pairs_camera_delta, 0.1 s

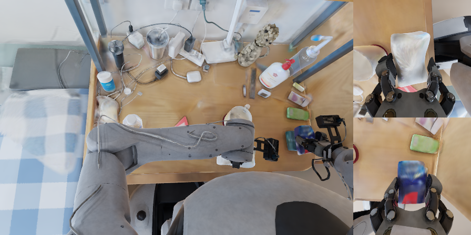R 489 77 827, -15 -32 93, 99 -4 14, 69. L 218 132 785, 25 29 92, -16 95 -26, 79. Camera 834, 12 -24 -96

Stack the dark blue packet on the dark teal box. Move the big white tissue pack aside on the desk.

R: position x=+10 y=-7 z=-1 rotation rx=+0.8 ry=+0.6 rz=+2.7 grip=-26 | L: position x=+8 y=+2 z=+2 rotation rx=-0.1 ry=+0.1 rz=-0.1 grip=-20
